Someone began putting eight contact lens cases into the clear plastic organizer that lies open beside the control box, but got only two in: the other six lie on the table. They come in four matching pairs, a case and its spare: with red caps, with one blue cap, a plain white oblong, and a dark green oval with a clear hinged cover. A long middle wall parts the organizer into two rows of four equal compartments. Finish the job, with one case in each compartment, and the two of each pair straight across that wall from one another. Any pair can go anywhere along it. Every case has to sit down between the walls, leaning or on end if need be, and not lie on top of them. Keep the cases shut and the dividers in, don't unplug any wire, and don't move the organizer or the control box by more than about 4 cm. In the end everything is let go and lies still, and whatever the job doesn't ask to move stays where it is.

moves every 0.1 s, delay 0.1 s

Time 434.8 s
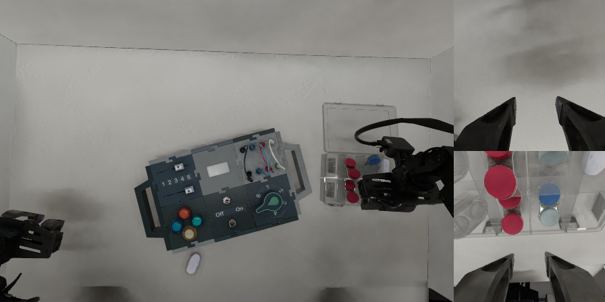C587 R589637220497587451400502508034 L410631215499600500403499526039

R466498474508502499513
R464498473508503498508
R475500480505501499500
R474500481505501499500
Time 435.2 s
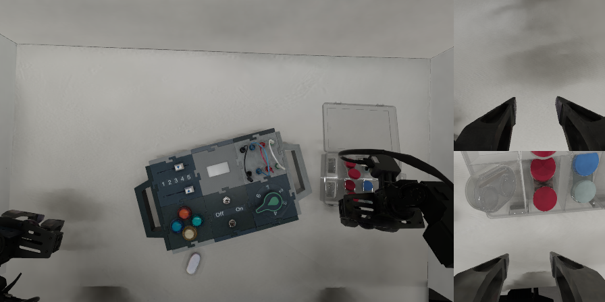C587 R578636213498592460401502511046 L410631215499600500403499526039

R471501478506502499500
R465501474508502498500
R474501480506500499500
R474503479505501499500
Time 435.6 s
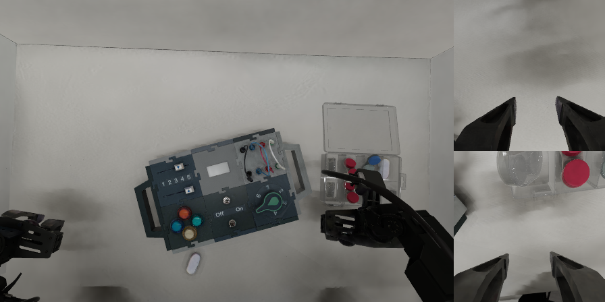C587 R568636207498595468401503515047 L410631215499600500403499526039

R472504477506502498500
R465503475507502498500
R475503480504500499500
R476504481504500499500
